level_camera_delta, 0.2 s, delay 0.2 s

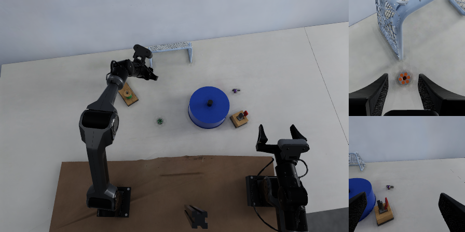R 341 779 221, 1 27 96, 100 1 -1, 100. L -136 940 543, 25 85 46, 87 1 -49, 43. Camera 991, -1 95 33, 100 1 0

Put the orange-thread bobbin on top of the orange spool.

R500500500 L501500502501499499499
